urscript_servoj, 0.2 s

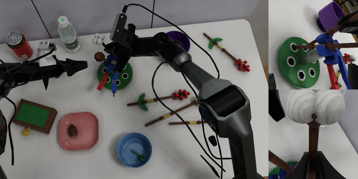R joints 23 128 -100 61 35 -90, 494 27 148, 37 72 -59, 92 -39 9, 7. L joints 3 128 -81 -78 63 71, 465 135 116, 26 -86 -44, -43 -51 75, 85. Camera 17 -1 1018, 35 -4 -94, -12 -99 0
servoj([0.4083, 2.2423, -1.7393, 1.0708, 0.6042, -1.5748]) # right
rq_move(237) # right
servoj([0.0603, 2.2335, -1.4167, -1.3656, 1.0923, 1.2387]) # left
rq_move(51) # left

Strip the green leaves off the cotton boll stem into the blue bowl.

servoj([0.4244, 2.2366, -1.7199, 1.0707, 0.5793, -1.5911]) # right
rq_move(255) # right
